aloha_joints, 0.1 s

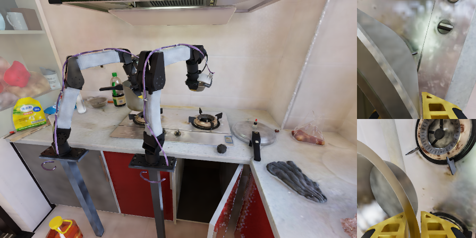R joints -29 92 96 -62 -10 74, 359 -393 265, 53 -9 -84, -83 15 -54, 8. L joints -44 117 123 -79 7 30, 306 -95 219, 11 -29 -95, -96 -27 -3, 5. Camera -529 -425 542, 87 12 -48, 14 -99 0
[-0.771, 2.050, 2.145, -1.382, 0.130, 0.518, 0.05, -0.509, 1.613, 1.668, -1.087, -0.182, 1.291, 0.08]

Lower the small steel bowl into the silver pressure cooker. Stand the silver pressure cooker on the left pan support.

[-0.777, 2.146, 2.097, -1.167, 0.180, 0.502, 0.00, -0.509, 1.613, 1.668, -1.087, -0.182, 1.291, 0.00]
